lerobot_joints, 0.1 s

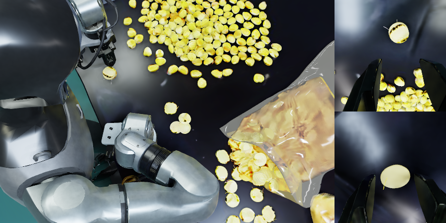R joints -86 -30 103 -42 -10 63 62, 138 -35 13, 0 -1 -100, 54 84 -1, 42. L joints -88 111 -88 -44 16 -39 -63, 130 196 96, 0 0 -100, -12 99 0, 42. Camera 134 -186 704, 12 30 -95, 92 -38 0
{"right_j1.pos": -86.0, "right_j2.pos": -30.2, "right_j3.pos": 102.5, "right_j4.pos": -42.4, "right_j5.pos": -10.0, "right_j6.pos": 63.2, "right_j7.pos": 61.8, "right_grip.pos": 52, "left_j1.pos": -88.4, "left_j2.pos": 111.4, "left_j3.pos": -88.3, "left_j4.pos": -43.5, "left_j5.pos": 16.3, "left_j6.pos": -38.9, "left_j7.pos": -63.4, "left_grip.pos": 52}

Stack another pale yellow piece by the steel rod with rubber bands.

{"right_j1.pos": -88.2, "right_j2.pos": -31.0, "right_j3.pos": 100.7, "right_j4.pos": -44.8, "right_j5.pos": -9.2, "right_j6.pos": 63.8, "right_j7.pos": 64.3, "right_grip.pos": 51, "left_j1.pos": -88.4, "left_j2.pos": 111.4, "left_j3.pos": -88.3, "left_j4.pos": -43.5, "left_j5.pos": 16.3, "left_j6.pos": -38.9, "left_j7.pos": -63.4, "left_grip.pos": 51}
